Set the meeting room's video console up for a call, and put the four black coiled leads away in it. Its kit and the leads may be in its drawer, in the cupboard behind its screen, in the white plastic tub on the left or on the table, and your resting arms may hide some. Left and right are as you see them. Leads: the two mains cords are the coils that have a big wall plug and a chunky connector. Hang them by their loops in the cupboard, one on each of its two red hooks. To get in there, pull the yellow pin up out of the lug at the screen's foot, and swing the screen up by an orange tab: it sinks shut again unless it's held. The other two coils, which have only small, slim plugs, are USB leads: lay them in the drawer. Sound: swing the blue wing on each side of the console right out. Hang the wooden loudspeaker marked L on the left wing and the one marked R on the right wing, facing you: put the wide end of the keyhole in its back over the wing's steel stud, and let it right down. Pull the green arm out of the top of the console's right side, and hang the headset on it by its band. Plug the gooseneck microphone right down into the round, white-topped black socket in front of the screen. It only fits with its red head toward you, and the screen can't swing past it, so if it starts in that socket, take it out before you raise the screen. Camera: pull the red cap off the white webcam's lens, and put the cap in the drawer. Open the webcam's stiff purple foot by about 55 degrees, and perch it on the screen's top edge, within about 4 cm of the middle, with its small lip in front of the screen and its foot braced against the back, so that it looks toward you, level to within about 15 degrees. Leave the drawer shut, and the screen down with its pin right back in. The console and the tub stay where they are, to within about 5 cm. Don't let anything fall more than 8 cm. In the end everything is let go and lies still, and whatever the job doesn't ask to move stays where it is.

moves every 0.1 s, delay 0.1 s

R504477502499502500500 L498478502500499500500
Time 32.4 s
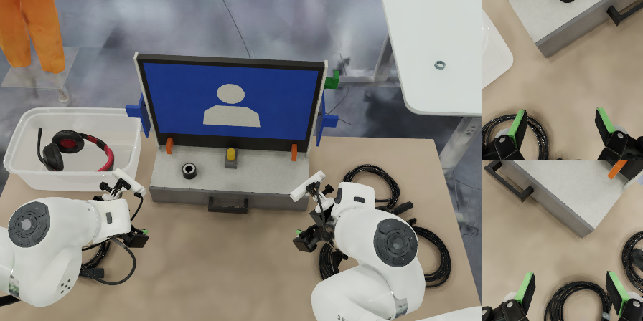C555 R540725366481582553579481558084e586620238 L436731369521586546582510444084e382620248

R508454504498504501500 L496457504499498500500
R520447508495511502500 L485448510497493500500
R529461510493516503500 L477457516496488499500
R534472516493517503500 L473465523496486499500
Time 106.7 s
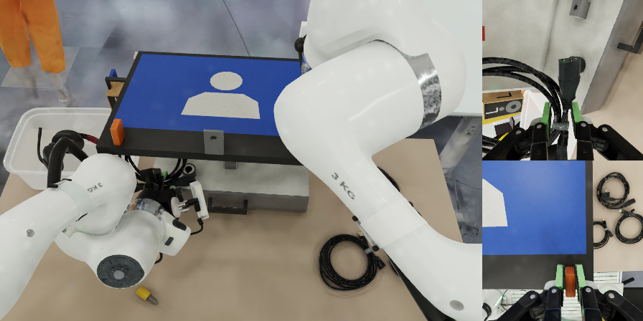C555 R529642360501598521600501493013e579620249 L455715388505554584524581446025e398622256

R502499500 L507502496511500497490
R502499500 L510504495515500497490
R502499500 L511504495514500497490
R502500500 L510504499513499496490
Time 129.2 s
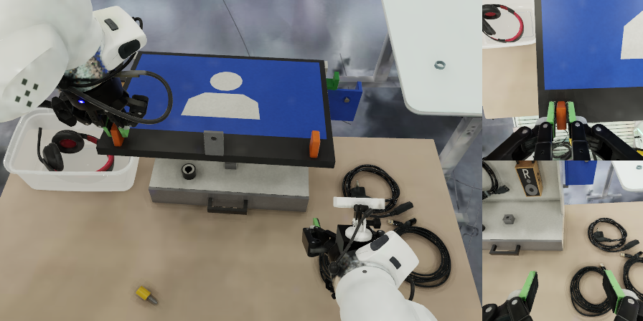C555 R546695351502558581600501497078e578638192 L449643365502598521600500492014e388621259

R491501522504500500500
R485500524504500500500
R484504535505500500500
R492504528504500500500
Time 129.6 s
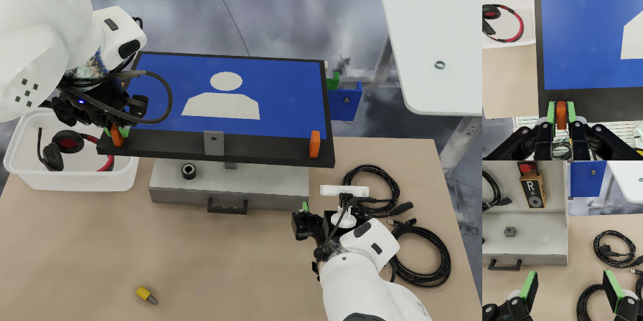C555 R542697363502551586600501497078e561634205 L449643365502598521600500492014e388621259

R489502524
R486502525502500500500
R484503535
R491503526
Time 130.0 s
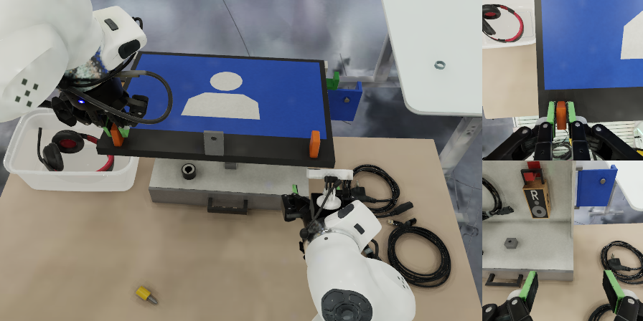C555 R538699375502548588600501497078e549634217 L449643365502598521600500492014e388621259

R489503523
R486503525
R485504536
R490501526
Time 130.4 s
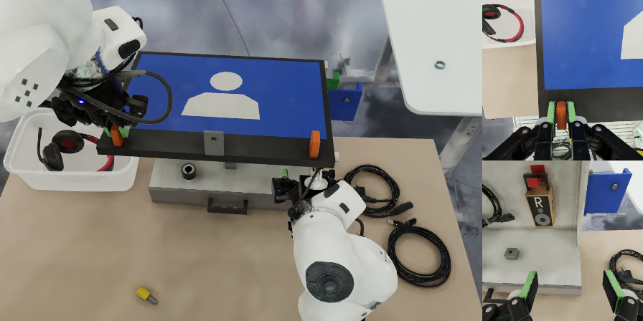C555 R533700386502548588600501497078e543634229 L449643365502598521600500492014e388621259

R489503523
R486504525
R485504536
R491501526
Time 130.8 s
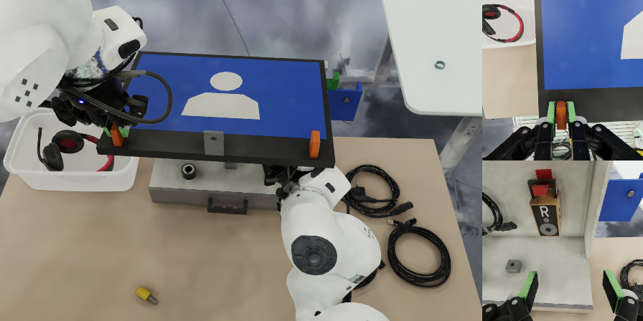C555 R529702397502548588600501497078e539635240 L449643365502598521600500492014e388621259

R489503523
R486505525
R486504534
R491501526
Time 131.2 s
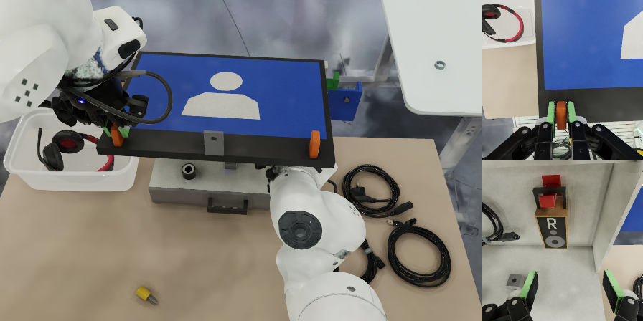C555 R525703408502548588600501497078e537637251 L449643365502598521600500492014e388621259

R491502519
R491502516
R493502518
R494501515
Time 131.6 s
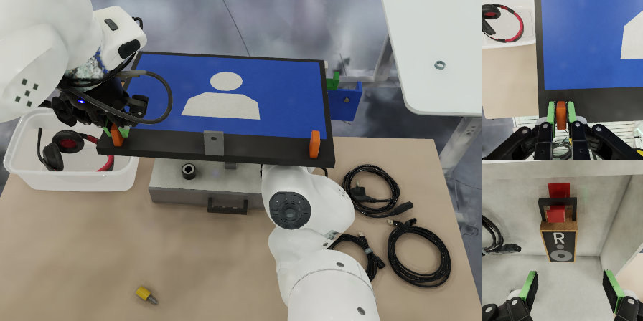C555 R522704416502548588600501497078e536640259 L449643365502598521600500492014e388621259

R494502511
R496501509
R497501508
R497500507
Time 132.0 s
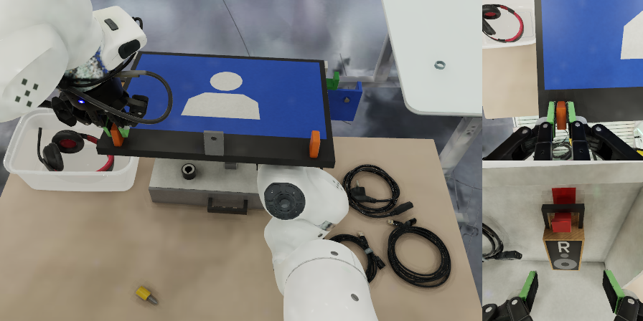C555 R520705420502548588600501497078e536641263 L449643365502598521600500492014e388621259

R496500507
R497501508
R498501506
R499500503
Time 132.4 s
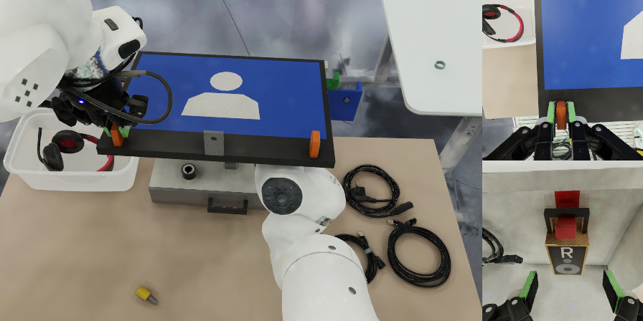C555 R519705423502548588600501497078e535642265 L449643365502598521600500492014e388621259

hold
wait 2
R499505510499502500500
R499510518499503500500
R499510522499503499500
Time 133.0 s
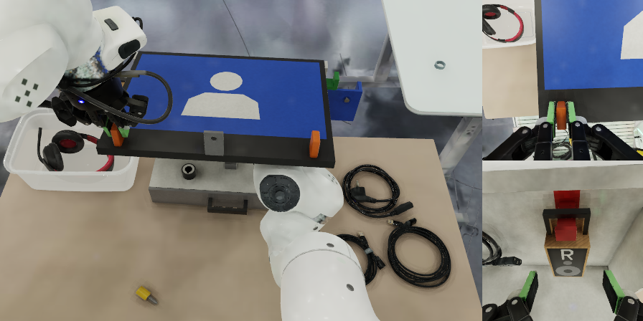C555 R519706425503549587600501495078e535643267 L449643365502598521600500492014e388621259

R499508517
R498505511498501500500
R499504508
R500503507
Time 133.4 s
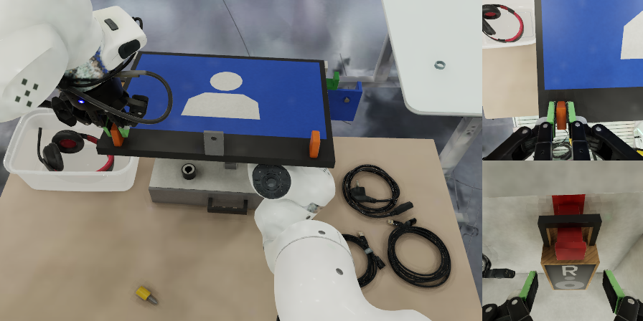C555 R519710431506550586600500493078e534647273 L449643365502598521600500492014e388621259

R500503506
R500504507
R499503508
R499503508500501500500
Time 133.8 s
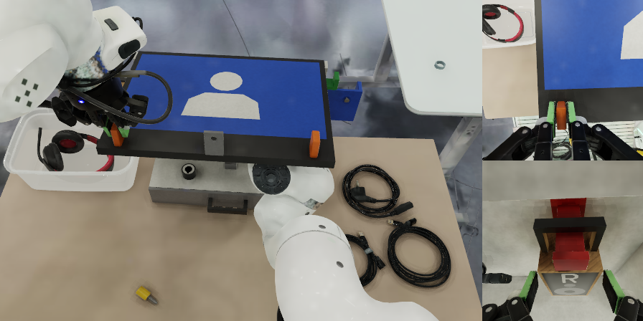C555 R519711434506551586600500493078e535648276 L449643365502598521600500492014e388621259

R499502506
R499501503
hold
R501499500500500500460
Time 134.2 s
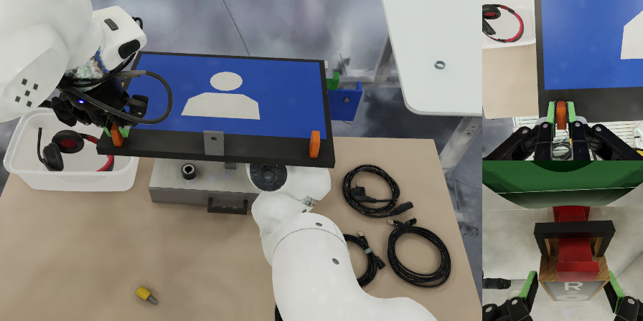C555 R519712436507551586600500492078e534649277 L449643365502598521600500492014e388621259

R501499500500500500460
R501500500500500500460
R500500500500500500460
R500500500500500500460
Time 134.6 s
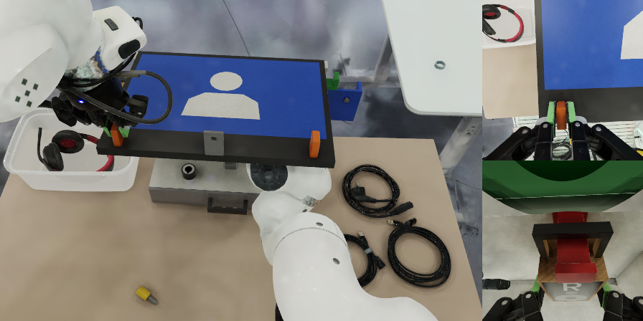C555 R519712436507551586600500492058e535649277 L449643365502598521600500492014e388621259

R500500500500500500460
R500500500500500500460
R500500500500500500460
hold
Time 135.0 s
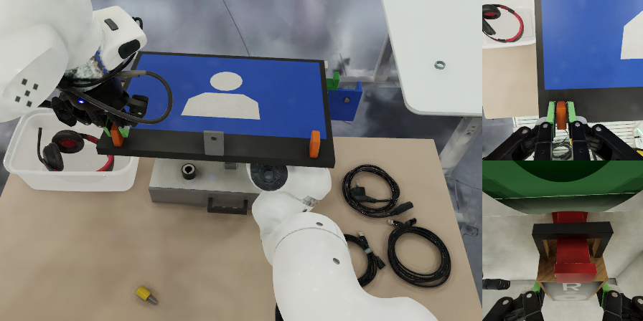C555 R519712436507551586600500492057e535649277 L449643365502598521600500492014e388621259

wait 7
R500495500
R500491500
R500487500
R500486500
R500492500
R500496500
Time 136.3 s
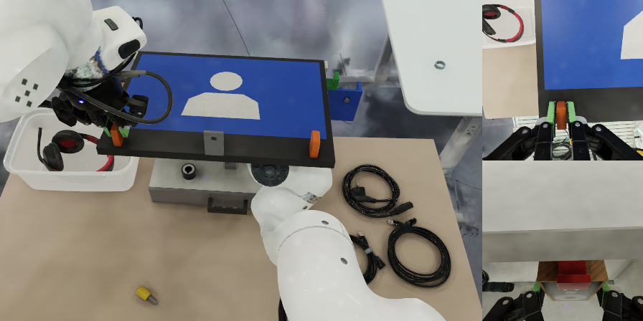C555 R519708436507551586600500492057e536647276 L449643365502598521600500492014e388621259

hold
hold
R499499491
R499499481
R499499474
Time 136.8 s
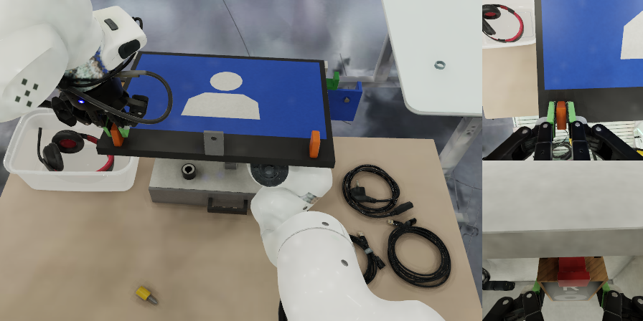C555 R518707434507551586600500492057e536646274 L449643365502598521600500492014e388621259

R500499474
R501499472
R499501466
R499501469
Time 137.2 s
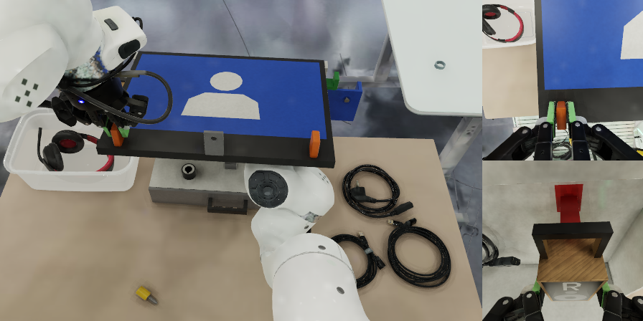C555 R518708422507551586600500492057e534644265 L449643365502598521600500492014e388621259

R505499471
R511498471
R512499465
R506499477
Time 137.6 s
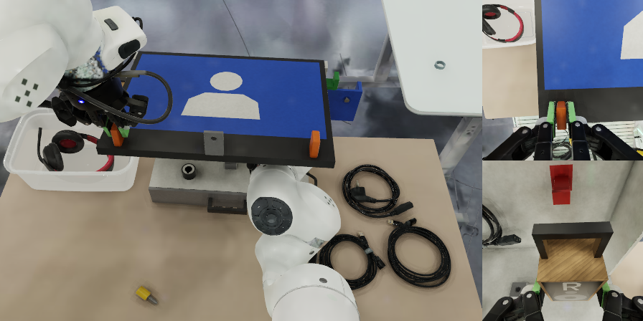C555 R519708410507551586600500492057e533641253 L449643365502598521600500492014e388621259

R512495482
R521492482
R525493471
R514497479
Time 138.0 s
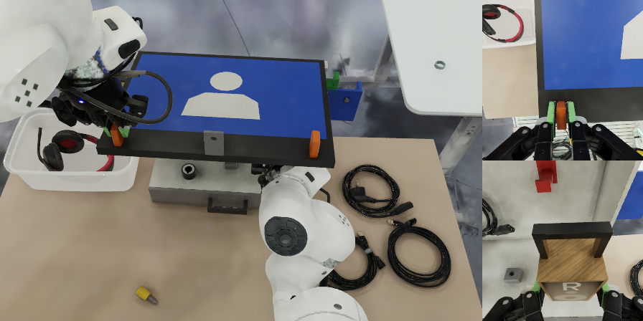C555 R525707400507551586600500491057e534639245 L449643365502598521600500492014e388621259

R517495486501499500490
R524493487
R532492480
R517496486
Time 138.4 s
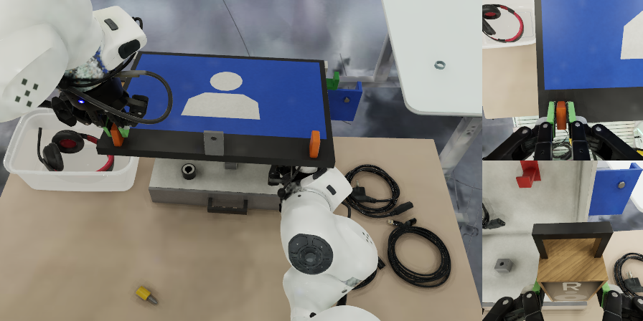C555 R534705393507550586600500492057e538636239 L449643365502598521600500492014e388621259

R517496504
R524496517
R533496522
R526498524
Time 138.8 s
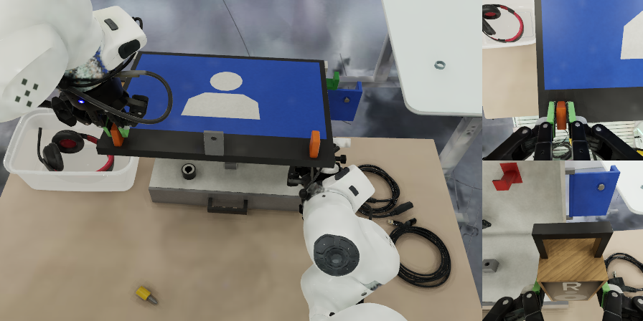C555 R545704394507550586600500492057e543633240 L449643365502598521600500492014e388621259

R519498527
R517499530
R511499520
R512499520501498500490
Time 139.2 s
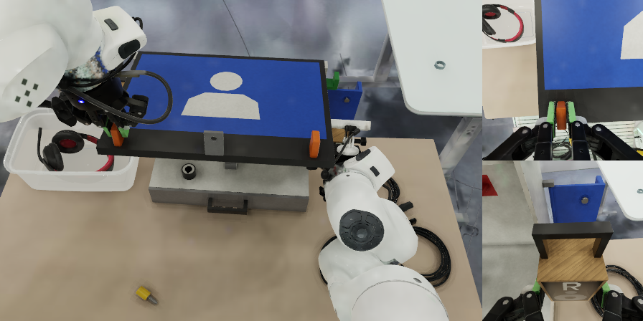C555 R554704404507550586600500492057e548630252 L449643365502598521600500492014e388621259

R514499524
R521498530
R513497521
R501499517
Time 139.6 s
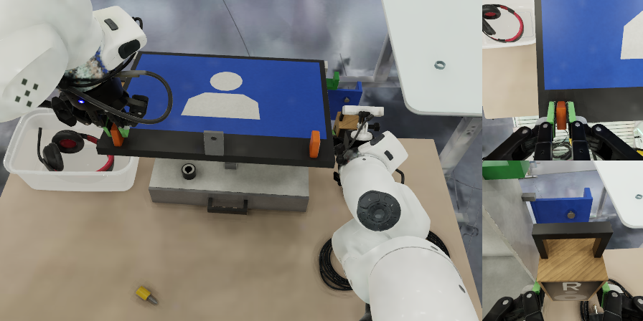C555 R562703413506550586600500493057e553630262 L449643365502598521600500492014e388621259

R498501517
R503499520
R503498516
R500499512
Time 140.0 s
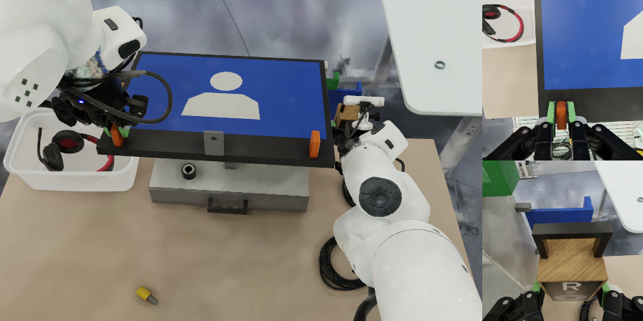C555 R563704420506550586600500493057e555631268 L449643365502598521600500492014e388621259

R500499510
R501499509
R501499508
R501499508
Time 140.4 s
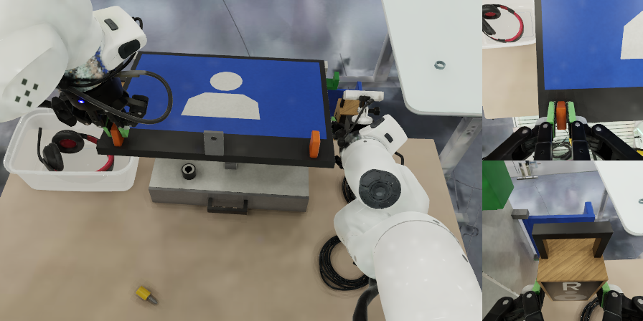C555 R563704423506550586600500494057e556631271 L449643365502598521600500492014e388621259

R501499508
R500499506
R499499503
hold
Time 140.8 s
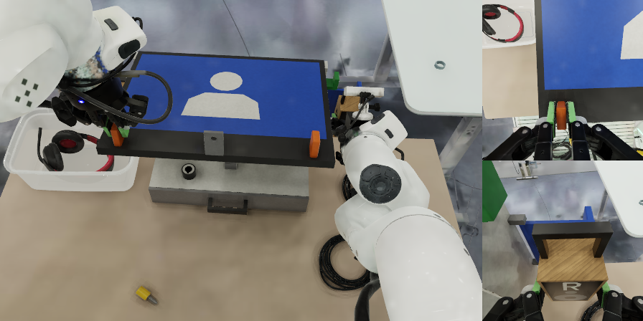C555 R564704425506550586600500494057e557632273 L449643365502598521600500492014e388621259

hold
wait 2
R500499504
R500500507
R501501509
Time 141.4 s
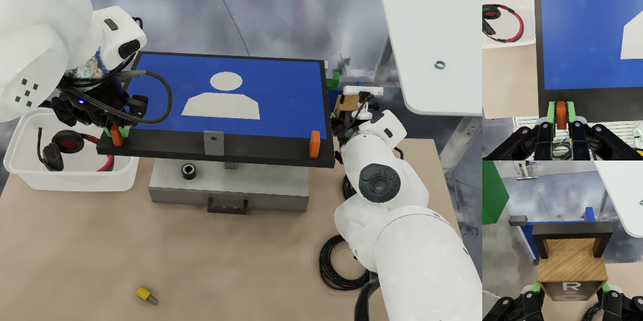C555 R563704426506550587600500494057e557632273 L449643365502598521600500492014e388621259

R501501507500501500490
R500500506
R499499507
R500500507
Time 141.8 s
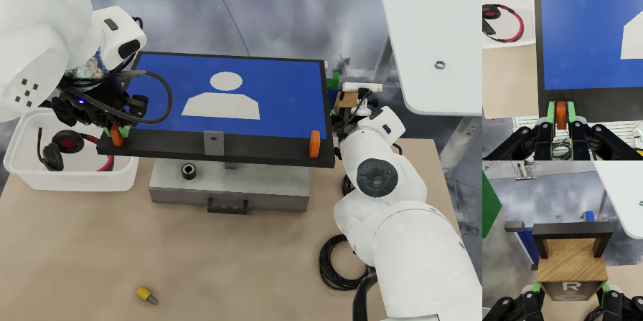C555 R564704429506550586600500493057e557633276 L449643365502598521600500492014e388621259

R501500508
R500500507
R500499507
R501499506
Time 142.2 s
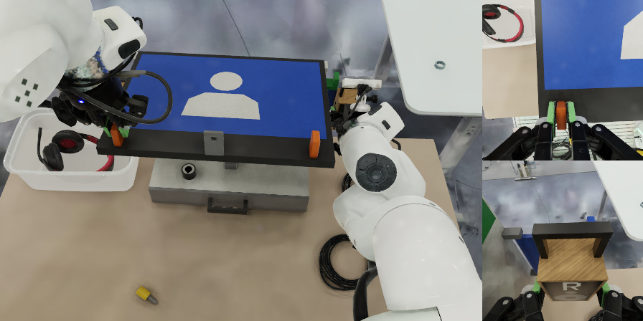C555 R564704432507550586600500493057e557634278 L449643365502598521600500492014e388621259

R500500507
R500500506
R500500500
R500500500
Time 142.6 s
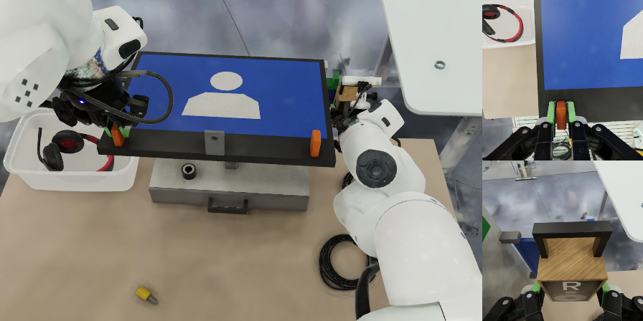C555 R564704433506550586600500493057e558634279 L449642365502598521600500492014e388621259

hold
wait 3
R500502500
R500506499
R500505499
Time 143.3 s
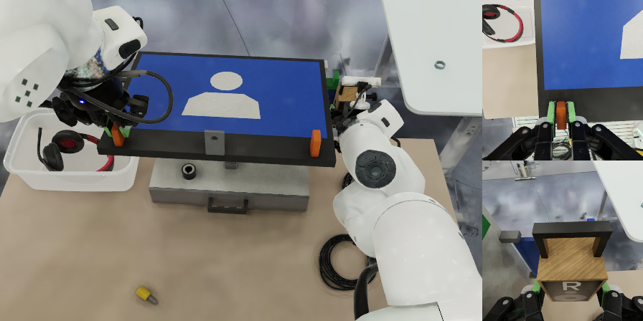C555 R564705433507550586600500493057e558634279 L449642365502598521600500492014e388621259

R500505499
R500505500
R500506500
R500507500
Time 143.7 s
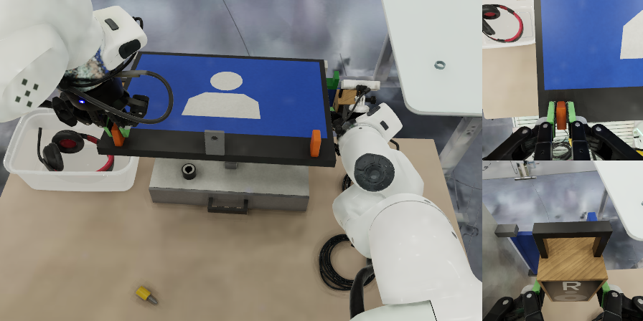C555 R564707433507550586600500493057e556635280 L449642365502598521600500492014e388621259

R500506500
R500506500
R500504500
R500504499
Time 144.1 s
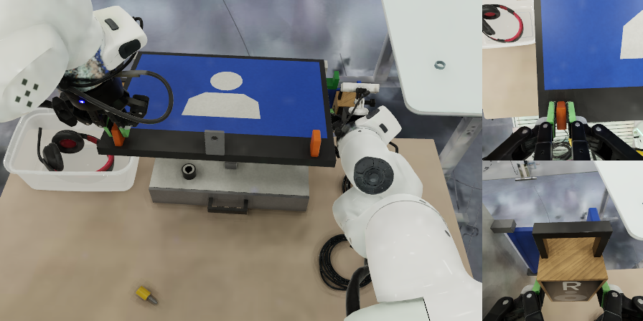C555 R564708433506549587600500493057e556636281 L449642365502598521600500492014e388621259

R500500500
hold
hold
hold
hold
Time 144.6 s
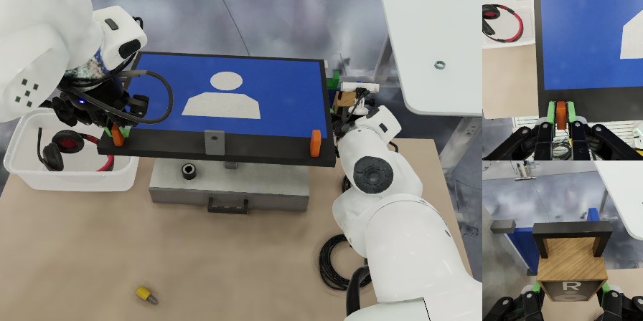C555 R564708433507550587600500493057e556636281 L449642365502598521600500492014e388621259

R500500500500500500517
R500500500500500500517
R500500500500500500517
R500501499500500500512
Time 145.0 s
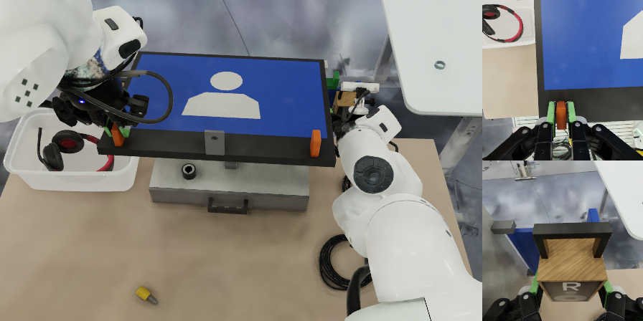C555 R564708433507550587600500493066e556636281 L449642365502598521600500492014e388621259

hold
hold
hold
hold
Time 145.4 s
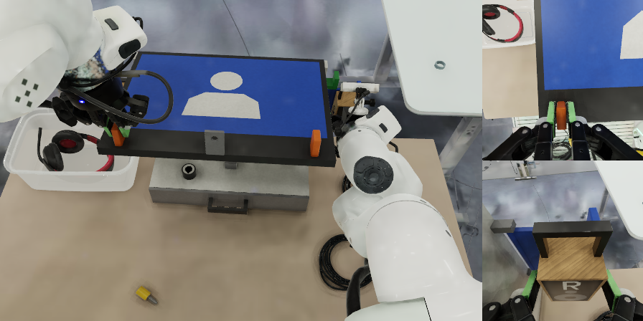C555 R564708433506550587600500493074e556636280 L449642365502598521600500492014e388621259

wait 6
R499492488
R499485475
R498485469
R500484466
R500479463
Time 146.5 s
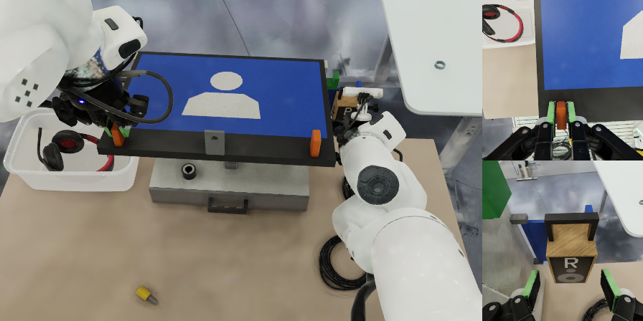C555 R563703424506549587600500493074e556631271 L449642365502598521600500492014e388621259

R497476456
R498478456
R501486474
R501496489
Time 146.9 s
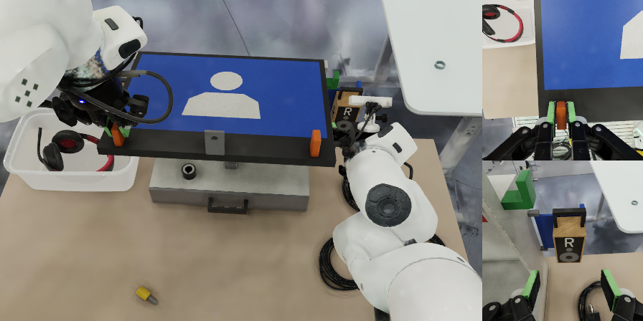C555 R562693409506549587600500493074e557626255 L449642365502598521600500492014e388621259

R502501499
hold
hold
hold
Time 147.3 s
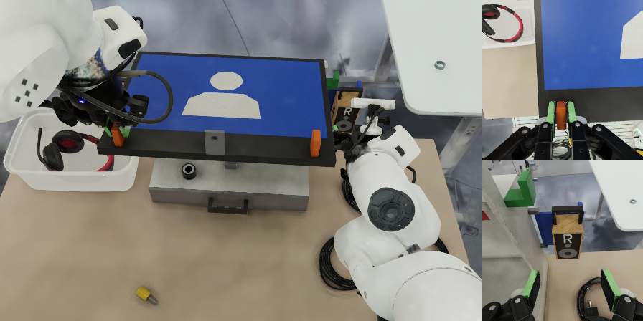C555 R562693407506549587600500493074e558626252 L449642365502598521600500492014e388621259

R500500501e500500501
R501497501500499498500e502499500
R504494502499499497500e506498499
R507490502498498496500e510496497
R508489503497497495500e515494497
R509489503496497494500e517494497
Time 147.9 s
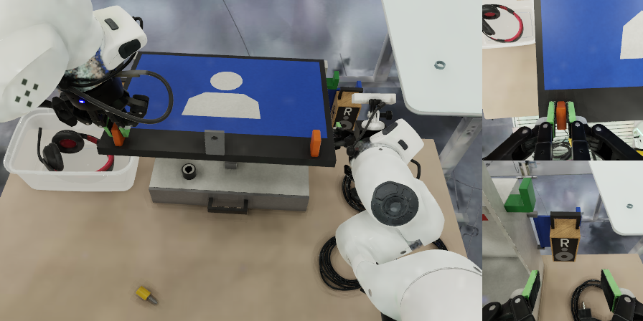C555 R564690408507550586600495495074e560625251 L449642365502598521600500492014e388621259

R511490502495497493500e517495497
R513492502493496492500e520494498
R515498503492494492500e523494502
R515502503490493492500e524495504
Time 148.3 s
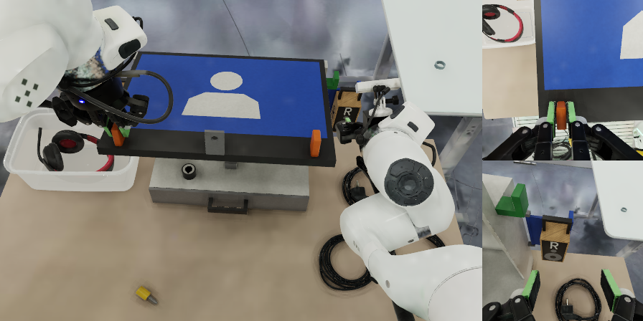C555 R569686409509556582599483501074e567622250 L449642365502598521600500492014e388621259

R516508501489492491500e524496506
R515513500487490491500e523497508
R515520500486489491500e522498512
R514526499484487491500e521500515
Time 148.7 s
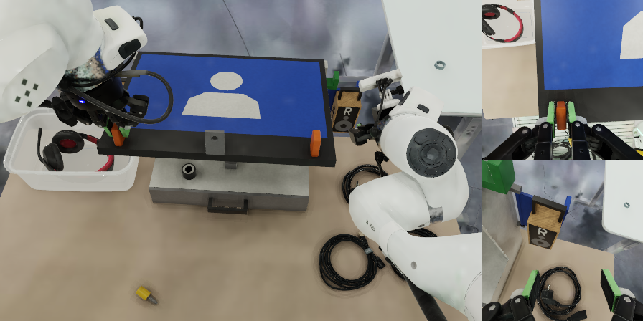C555 R576690409507569572594471518074e576621253 L449642365502598521600500492014e388621259

R512530497484486491500e519501517
R510534495483485492500e516502519
R509537493483483493500e512503520
R508538492482482493500e509504521
